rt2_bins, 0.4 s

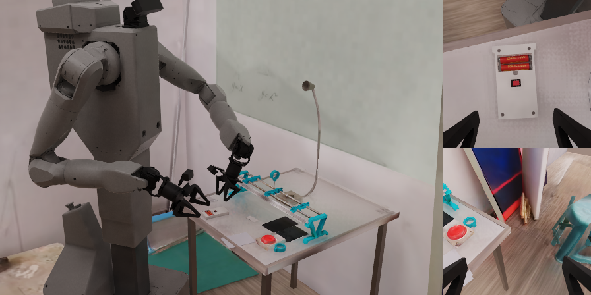R 446 -252 200, 93 0 -37, 0 -100 -1, 89. L 393 103 78, -31 -33 -89, -67 74 -4, 70. Camera 994 -1602 950, -31 89 -34, 94 33 0

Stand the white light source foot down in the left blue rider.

0 128 128 128 128 128 128 2 126 127 116 126 140 137 54
